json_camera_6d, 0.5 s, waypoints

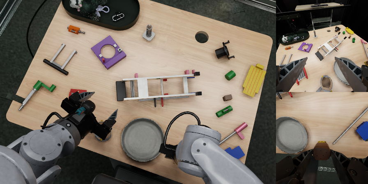R 126 197 848, -1 29 96, 96 28 -8, 45. L -96 34 781, 43 -42 80, 80 58 -12, 78. Camera 937, 0 -29 -96
{"right": {"position": [0.126, 0.197, 0.848], "rotation": [0.294, -0.913, 0.283, 0.956, 0.282, -0.082], "gripper": 0.045}, "left": {"position": [-0.096, 0.034, 0.781], "rotation": [0.415, -0.696, -0.586, 0.804, 0.582, -0.122], "gripper": 0.078}}

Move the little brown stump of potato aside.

{"right": {"position": [0.225, 0.233, 0.822], "rotation": [0.428, -0.866, 0.260, 0.904, 0.410, -0.121], "gripper": 0.000}, "left": {"position": [-0.040, 0.010, 0.807], "rotation": [0.704, -0.482, -0.522, 0.528, 0.846, -0.068], "gripper": 0.078}}
